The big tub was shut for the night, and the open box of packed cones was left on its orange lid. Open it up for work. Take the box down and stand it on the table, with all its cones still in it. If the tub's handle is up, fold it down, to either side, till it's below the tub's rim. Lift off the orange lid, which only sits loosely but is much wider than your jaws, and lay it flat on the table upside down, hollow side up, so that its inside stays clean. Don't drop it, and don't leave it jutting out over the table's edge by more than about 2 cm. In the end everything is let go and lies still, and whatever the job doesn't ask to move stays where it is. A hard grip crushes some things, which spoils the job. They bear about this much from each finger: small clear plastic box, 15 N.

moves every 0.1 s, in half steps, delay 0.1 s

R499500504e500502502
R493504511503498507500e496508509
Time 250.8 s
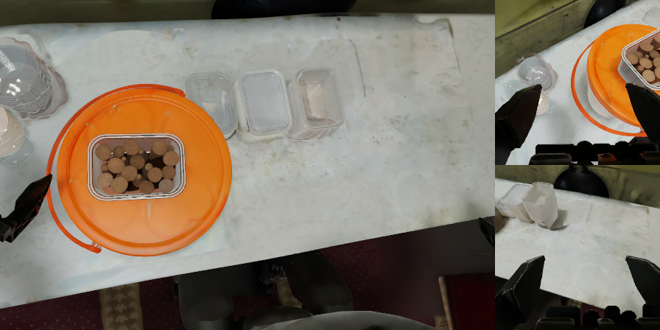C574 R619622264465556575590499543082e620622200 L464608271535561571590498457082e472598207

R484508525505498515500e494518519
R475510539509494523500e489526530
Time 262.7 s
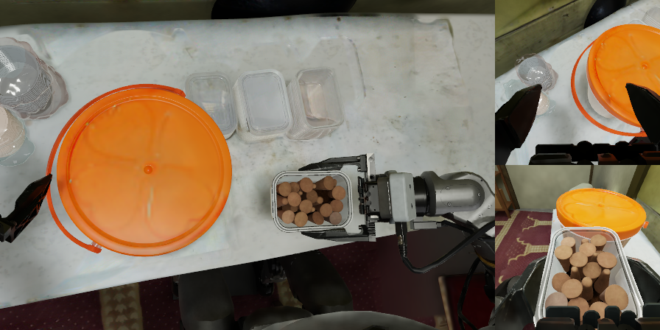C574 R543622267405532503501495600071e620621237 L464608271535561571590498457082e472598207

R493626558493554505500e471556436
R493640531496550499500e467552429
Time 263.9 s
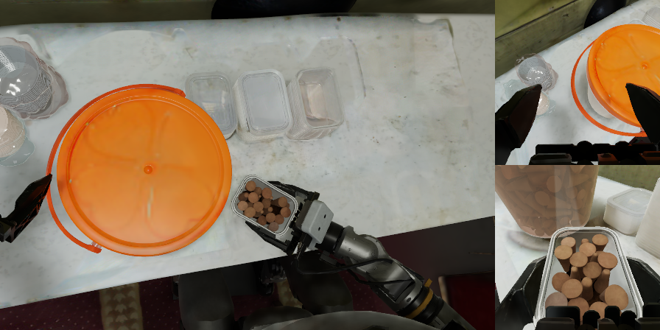C574 R541664267418537544547500588071e609634214 L464608271535561571590498457082e472598207

R485490486501494504500
R488490489
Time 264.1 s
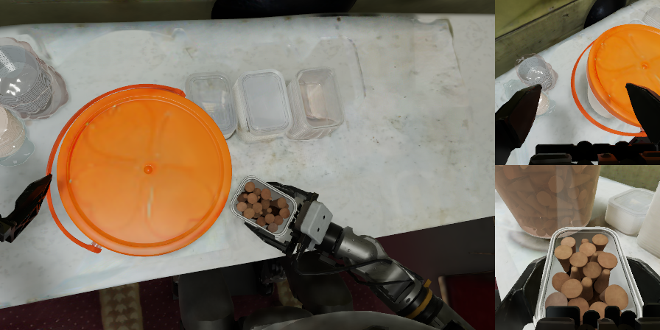C574 R540664266417536543546500589071e609634214 L464608271535561571590498457082e472598207

R493492494
R495496497
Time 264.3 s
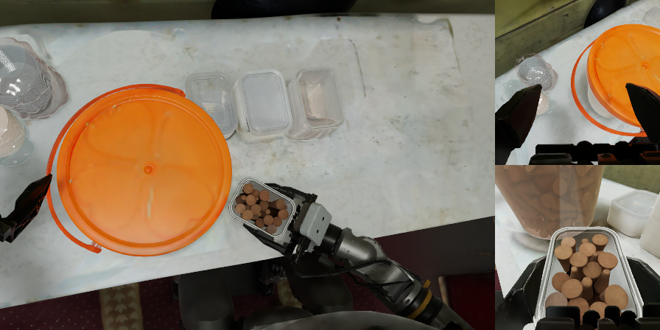C574 R539663266417535543546500589071e609634213 L464608271535561571590498457082e472598207

hold
hold
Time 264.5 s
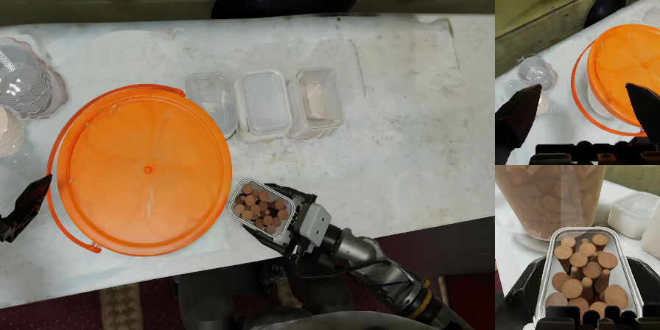C574 R539663266416535542545500589071e609634213 L464608271535561571590498457082e472598207

hold
hold
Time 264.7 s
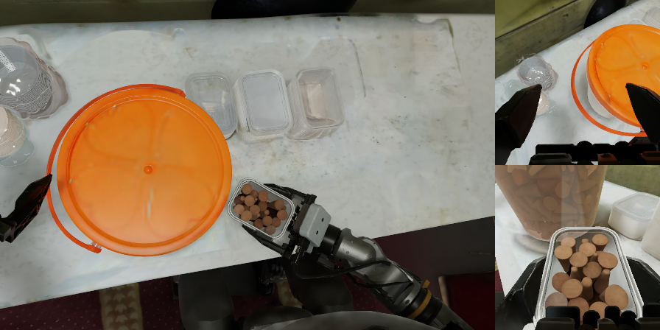C574 R539663266416535542545500589071e609634213 L464608271535561571590498457082e472598207

R500504500
R502508500
R502512500
R502512500
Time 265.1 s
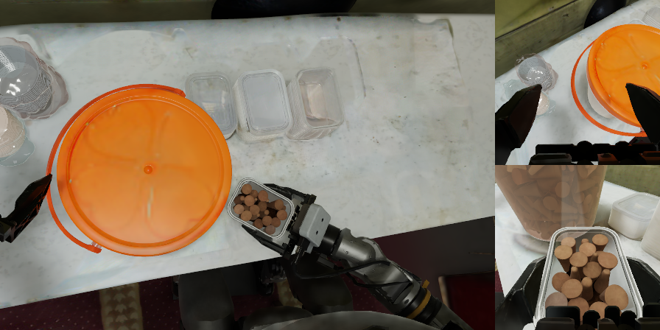C574 R539664266416535543545500589071e609634213 L464608271535561571590498457082e472598207

R500510500
R500510500
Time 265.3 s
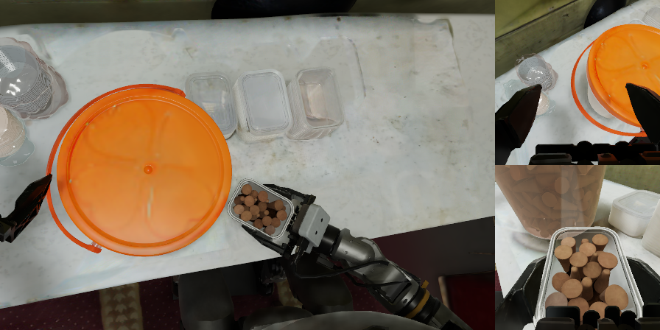C574 R539664266416535543545500589071e609634213 L464608271535561571590498457082e472598207

R500510502
R500510502
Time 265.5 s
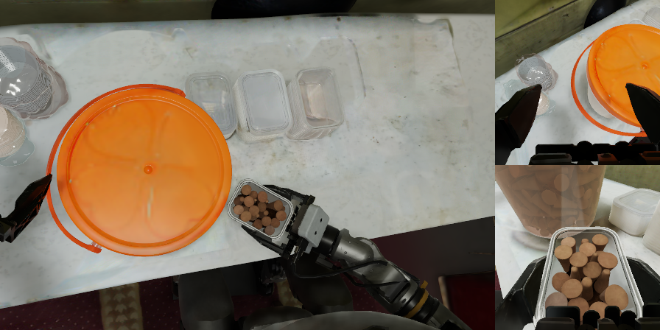C574 R539665266416535542546501589071e608635213 L464608271535561571590498457082e472598207

R500510502
R500510500
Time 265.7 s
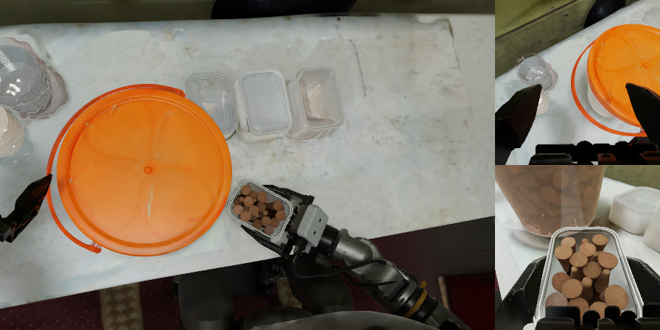C574 R539666266416535543546501589071e608635214 L464608271535561571590498457082e472598207

R500510500
R500510502
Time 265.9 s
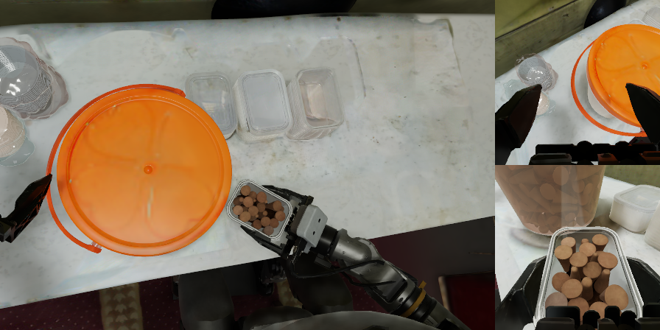C574 R539667266416535542546501589071e608635214 L464608271535561571590498457082e472598207

R500508502
R500504502
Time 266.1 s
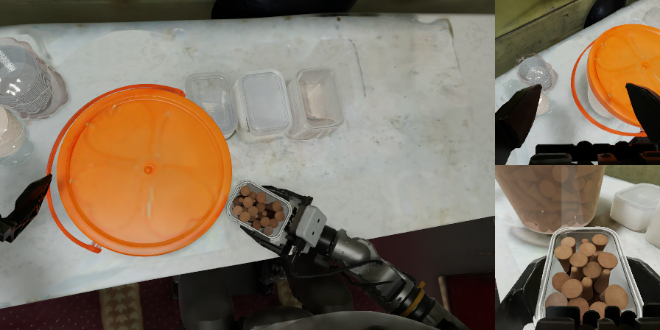C574 R539668266417535543546501589071e608635214 L464608271535561571590498457082e472598207

hold
hold
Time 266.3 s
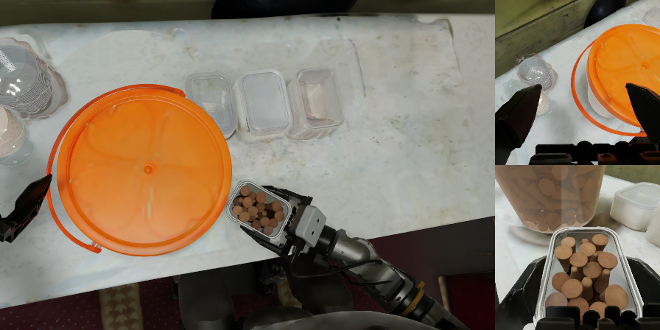C574 R539668266417535543546501589071e608635214 L464608271535561571590498457082e472598207

hold
R498500502500500500514
R500502500500500500511
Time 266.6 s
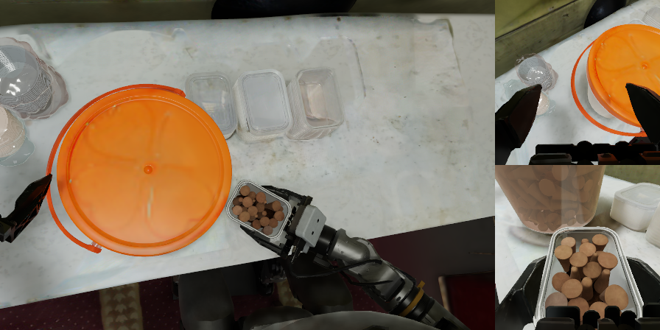C574 R539667266416534542545500589074e607635214 L464608271535561571590498457082e472598207

R500502500500500498507
R502504500
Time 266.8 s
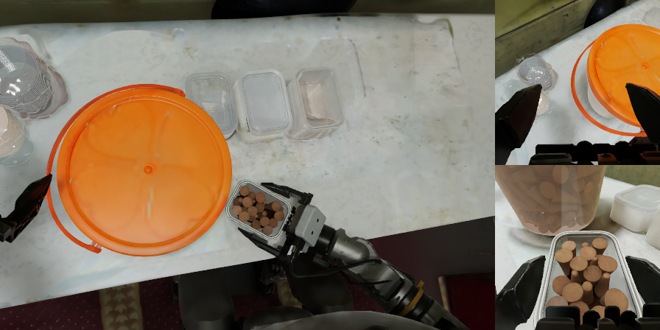C574 R539667266416534542545500589081e607635214 L464608271535561571590498457082e472598207

hold
hold
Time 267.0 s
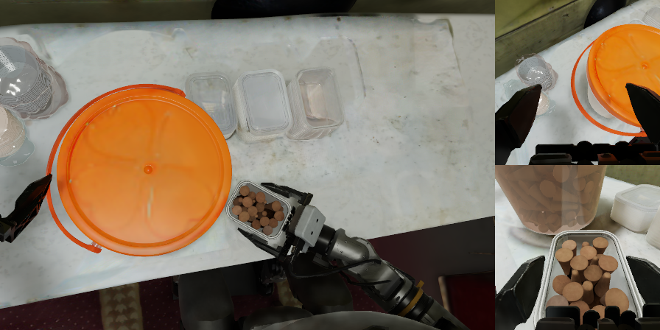C574 R539667266416534542545500589081e607635214 L464608271535561571590498457082e472598207

R504490499
R505478497
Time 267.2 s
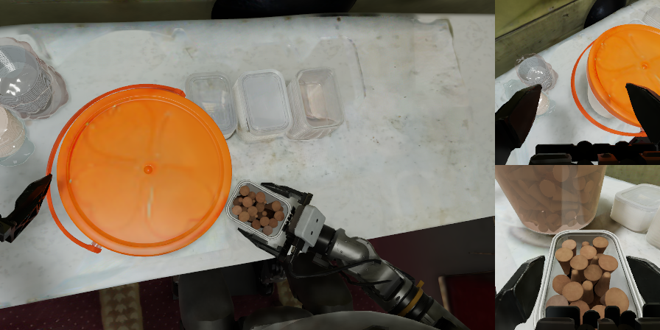C574 R539667266416535542545500589081e608635214 L464608271535561571590498457082e472598207

R505466497
R506464499
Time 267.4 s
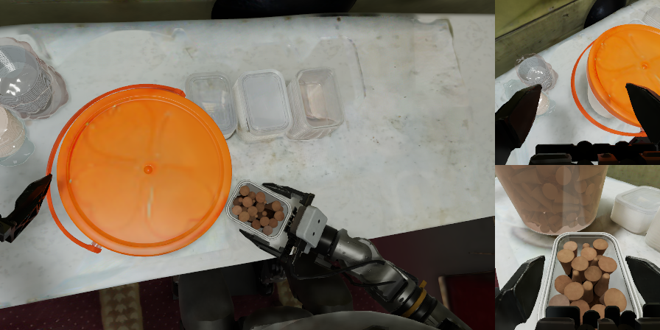C574 R539665265416535542544499590081e609634214 L464608271535561571590498457082e472598207

R506466499
R504478499
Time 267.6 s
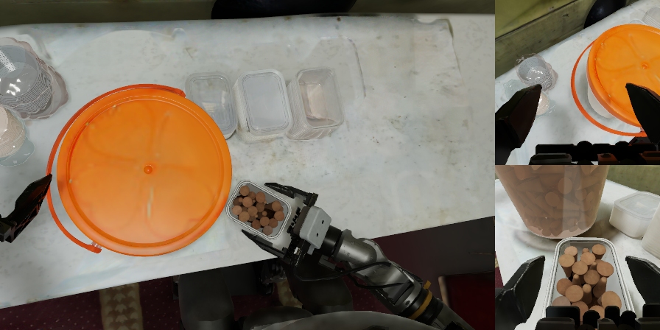C574 R539662265416535542544499590081e610634213 L464608271535561571590498457082e472598207

R504490501
R504496501
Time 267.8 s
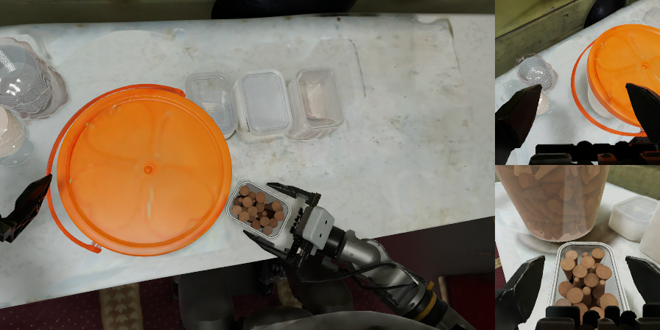C574 R540661265416535542544499590081e610634213 L464608271535561571590498457082e472598207

hold
hold
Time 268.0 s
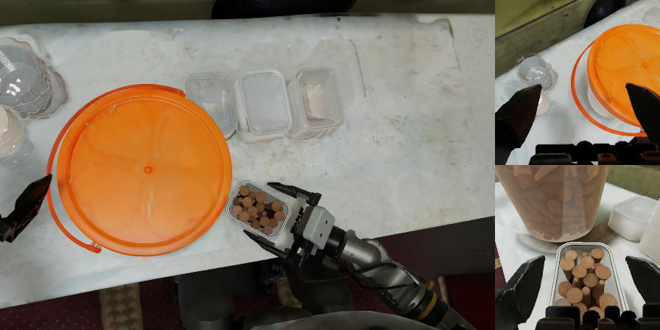C574 R540661265416535542544499590081e610634213 L464608271535561571590498457082e472598207

hold
hold
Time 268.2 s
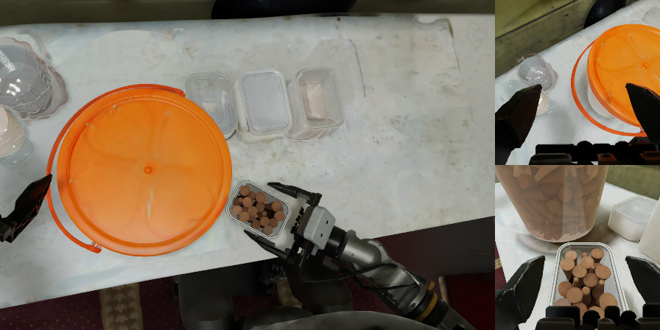C574 R540661265416535542545499589081e610633213 L464608271535561571590498457082e472598207

hold
hold
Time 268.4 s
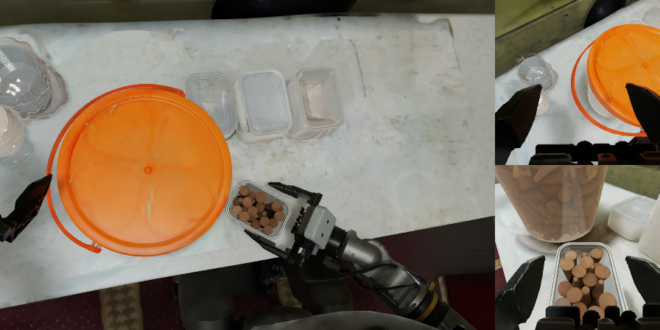C574 R540661265416535542545500589081e610633213 L464608271535561571590498457082e472598207

hold
R499496506506500499500e501500504
R496484520522496493500e504500519
R490464537548488486500e509498541
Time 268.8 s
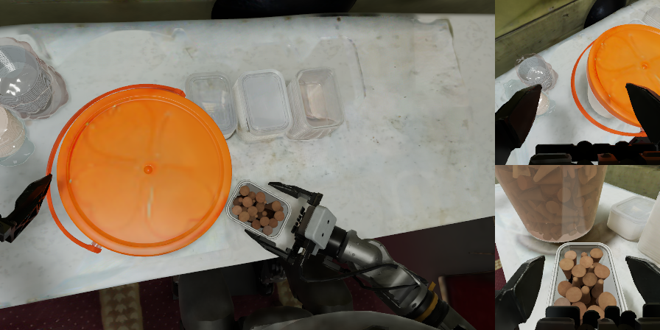C574 R540660266417534543545497589081e611633214 L464608271535561571590498457082e472598207

R483442549577482478500e513492560
R472420549597476477500e516486573
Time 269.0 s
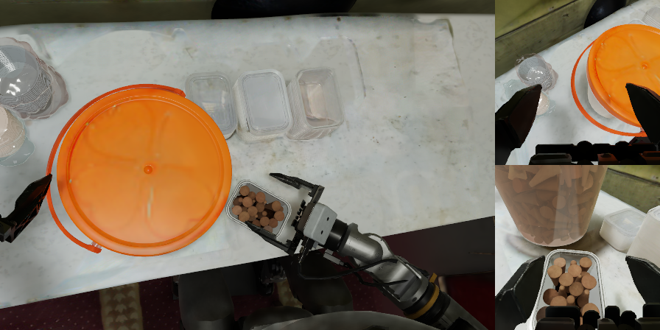C574 R539655271416530546540476589081e612633219 L464608271535561571590498457082e472598207

R464406539612470478500e514478581
R459398519617462481500e514468585
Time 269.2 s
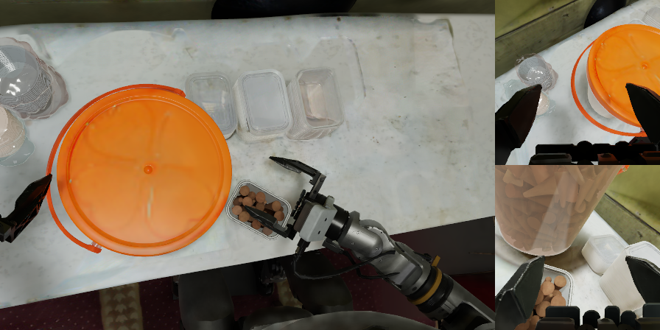C574 R536647276414520547530445578081e613631226 L464608271535561571590498457082e472598207

R458402495617456483500e512460583
R463416475612454484500e511454576
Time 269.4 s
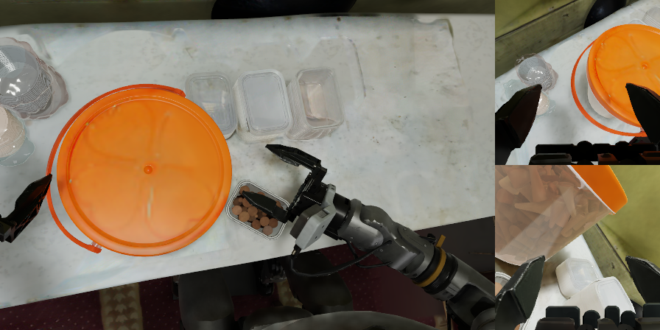C574 R533637277409509541518420557081e615628234 L464608271535561571590498457082e472598207

R468436462602452486500e507454567
R477456458585456486500e504456554
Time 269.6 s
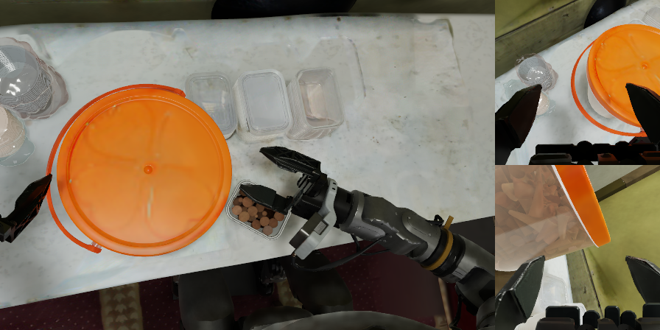C574 R529630274404501529508405530081e615624240 L464608271535561571590498457082e472598207

R486476464564464488500e503464540
R495488478543478491500e503474525
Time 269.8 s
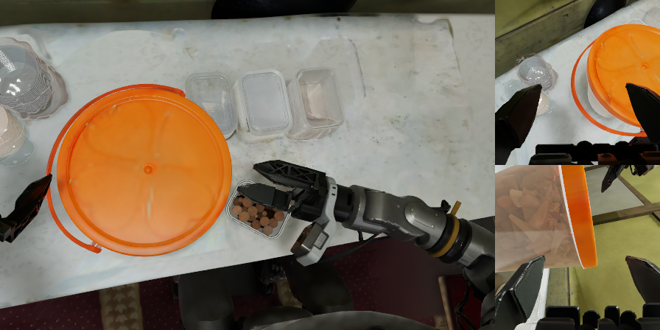C574 R528627270401500517502401510081e616620244 L464608271535561571590498457082e472598207

R498496491522490495500e501488513
R502498502511498496500
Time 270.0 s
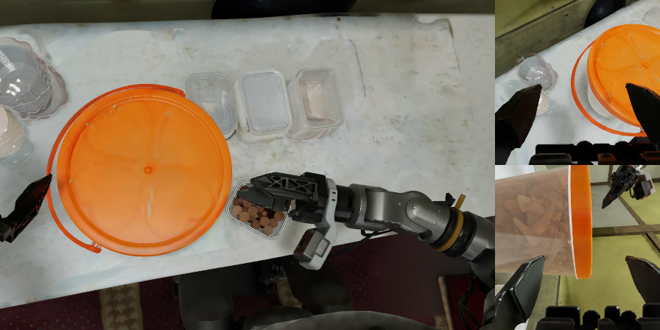C574 R528628268401501513500400503081e616619245 L464608271535561571590498457082e472598207

R499494506506498499500
R501494506
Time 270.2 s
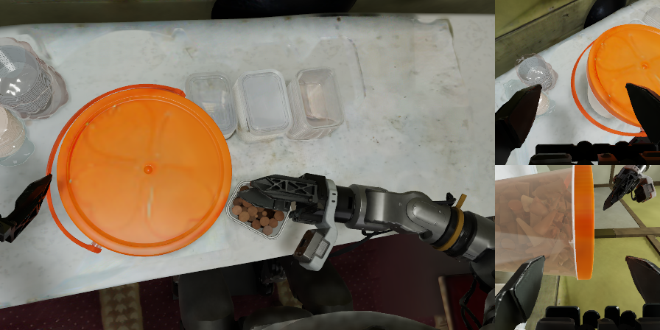C574 R528627268401501512499400503081e616619246 L464608271535561571590498457082e472598207

R500496508
R500496510
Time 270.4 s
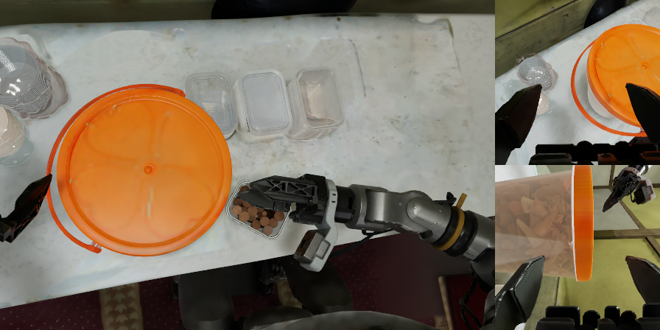C574 R528627267401501512500400502081e616619246 L464608271535561571590498457082e472598207

R500498508
R501496506
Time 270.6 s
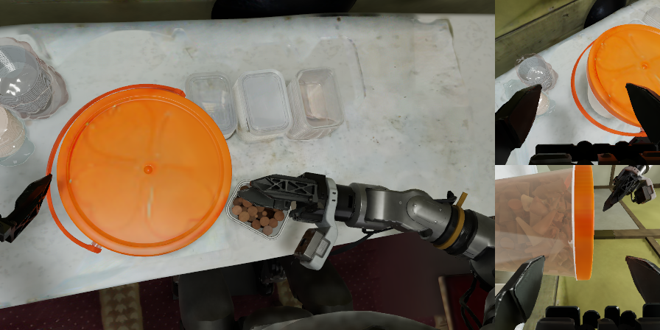C574 R528627268401501512499400501081e616618246 L464608271535561571590498457082e472598207

R501496504
R500496502
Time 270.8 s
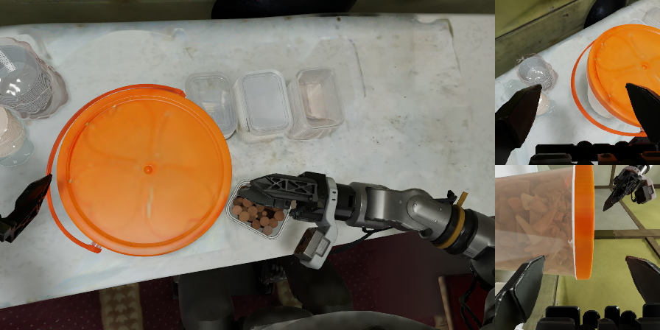C574 R528627268401501512499400501081e616618246 L464608271535561571590498457082e472598207

hold
hold
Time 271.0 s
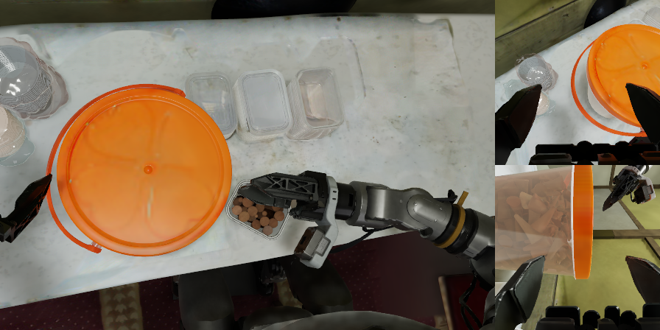C574 R528627269401501512499400501081e616618246 L464608271535561571590498457082e472598207

hold
R496500501500500500495
R491500502500500500495
R489502502500500500494
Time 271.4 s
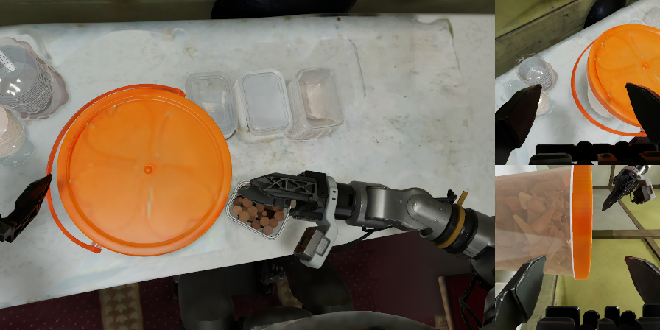C574 R527626268401500511500400500077e615619246 L464608271535561571590498457082e472598207

R491506504500502498494
R491506502500502498494
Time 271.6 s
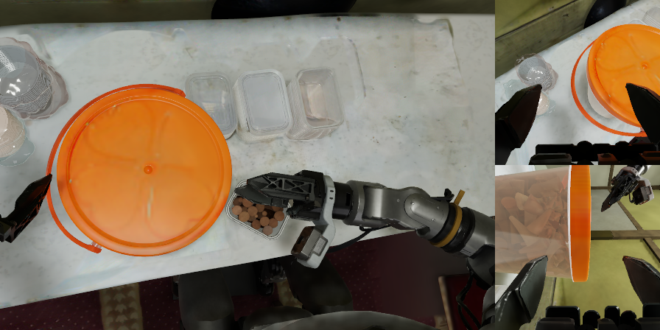C574 R526626269401500512500400500073e615619247 L464608271535561571590498457082e472598207

R491506502498500498494
R489506502498500498494
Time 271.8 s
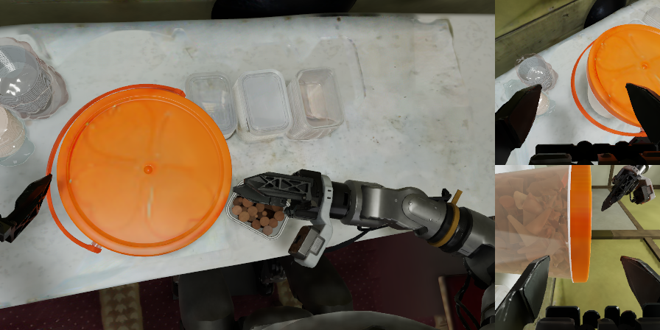C574 R525626269401500512500400500069e614619247 L464608271535561571590498457082e472598207

R491508502498500498494
R492506500498500500494
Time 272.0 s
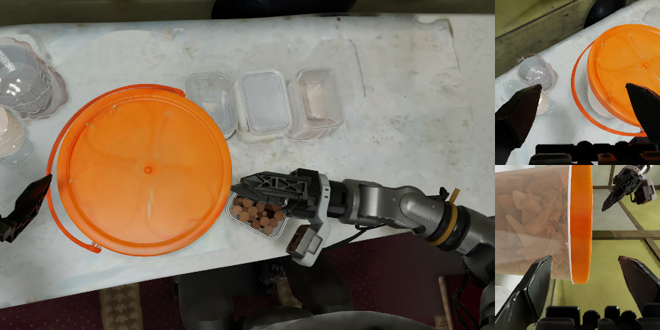C574 R524626269401500512500400500064e613619247 L464608271535561571590498457082e472598207

R491506502498500498494
R490506500498500498494
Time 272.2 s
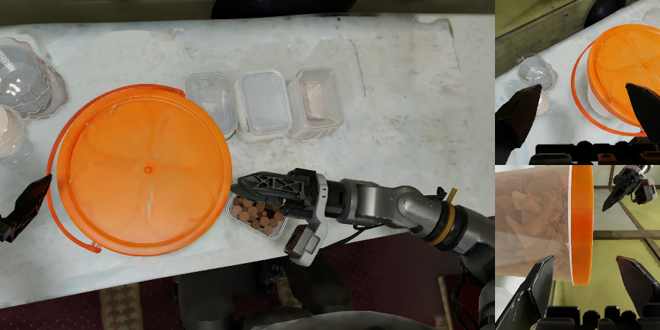C574 R524627269401500512500400500060e613620248 L464608271535561571590498457082e472598207

R492506500500500498494
R491506502498502500494
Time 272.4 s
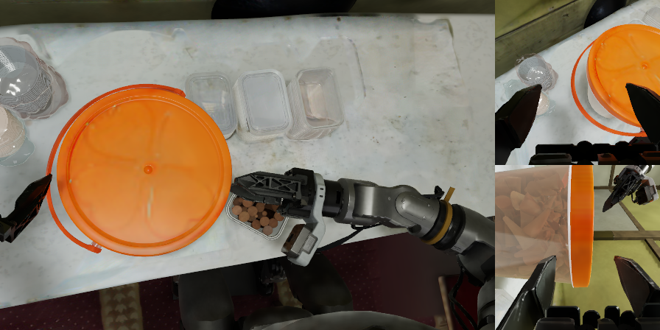C574 R523627269401500512500400500056e612620248 L464608271535561571590498457082e472598207

R491506502500500498494
R496506501500500498494
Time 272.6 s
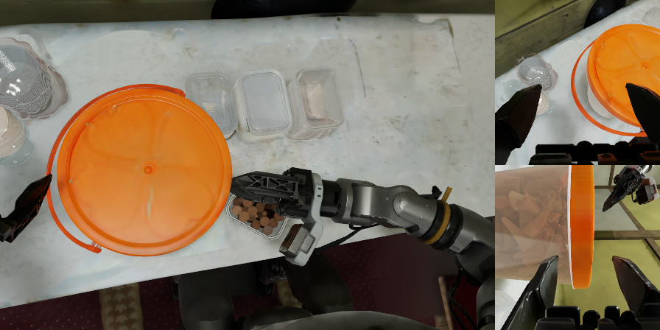C574 R522627269401500512500400500052e611620248 L464608271535561571590498457082e472598207

R498506500500500498494
R498506498498500500494
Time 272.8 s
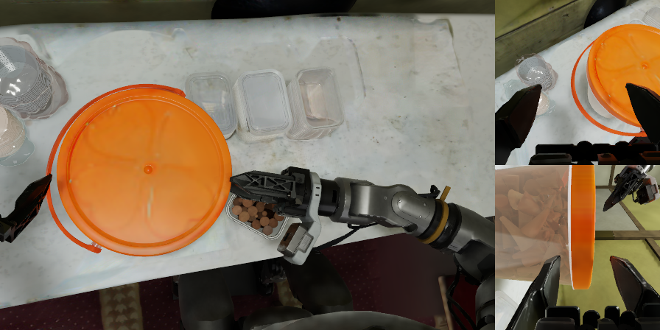C574 R522627270401500512500400500047e611620248 L464608271535561571590498457082e472598207

R498504498498500500495
R498504498
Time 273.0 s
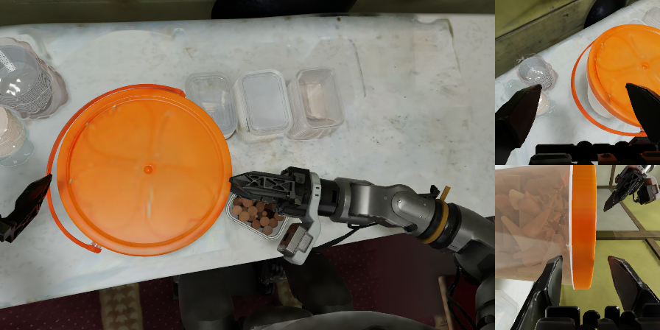C574 R522627270401501512499400500044e611620248 L464608271535561571590498457082e472598207

hold
hold
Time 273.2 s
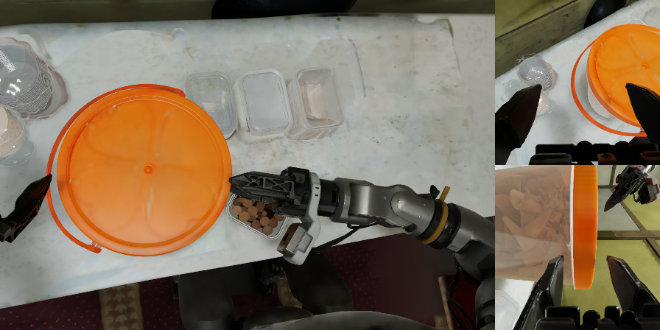C574 R522627270401501512499400500043e611620248 L464608271535561571590498457082e472598207

hold
R500502498500500500460
R500502498500500500460
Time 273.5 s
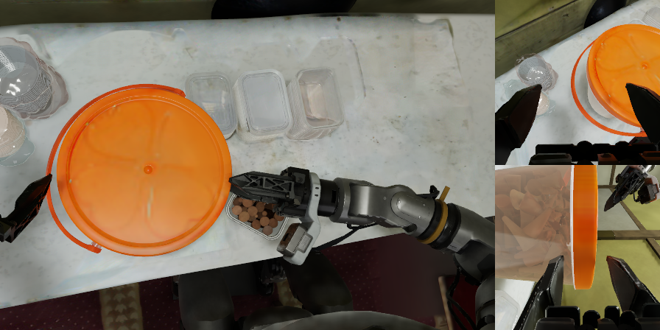C574 R522628269401502512498400501028e611620248 L464608271535561571590498457082e472598207

R500496500500500500472
R500500500500500498480
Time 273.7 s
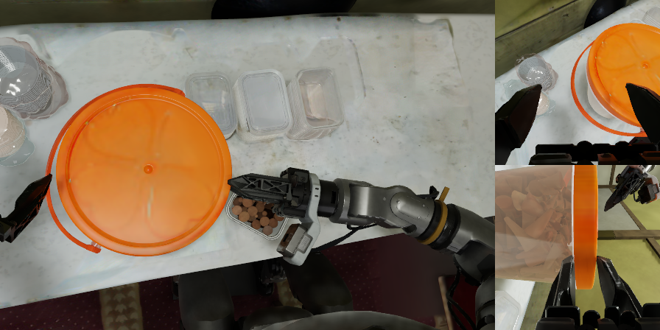C574 R522628269401501512499400501021e611620248 L464608271535561571590498457082e472598207

R500500500500500498480
R500498500500500500480
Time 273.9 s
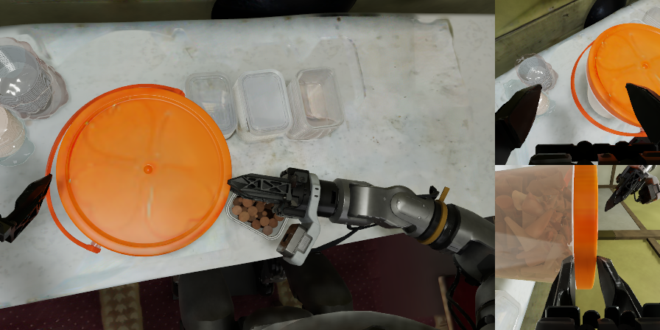C574 R522628269401501512499400500021e611620248 L464608271535561571590498457082e472598207

R500486500
R500474500
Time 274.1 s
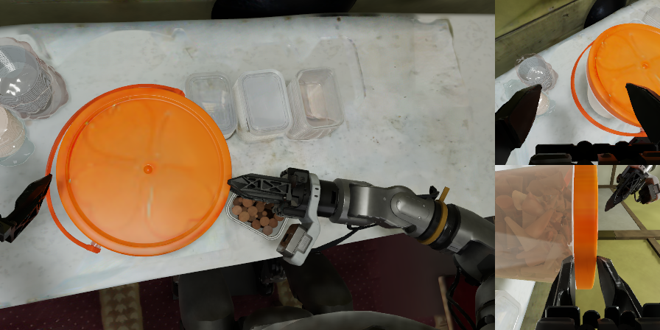C574 R522628269401502512498400500021e611620248 L464608271535561571590498457082e472598207

R500464500
R500456502
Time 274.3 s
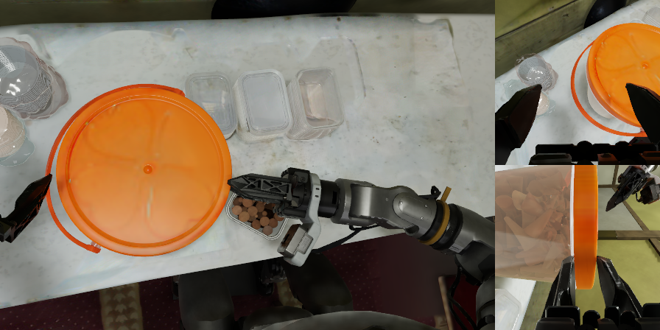C574 R522627269401504513496400501021e612620249 L464608271535561571590498457082e472598207

R500450502501500506490
R500448502500500508490
